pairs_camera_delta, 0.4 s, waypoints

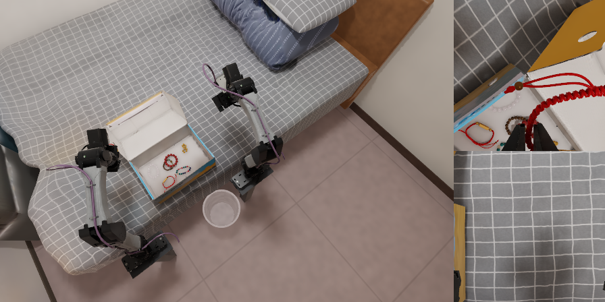R -5 -229 1129, -28 -1 96, 80 -55 23, 90. L -468 36 1046, -21 7 98, -5 -100 6, 5. Camera 1460, 0 -39 -92

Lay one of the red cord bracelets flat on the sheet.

L: position x=-86 y=+59 z=+101 rotation rx=-8.4 ry=-4.9 rz=-31.3 grip=-4
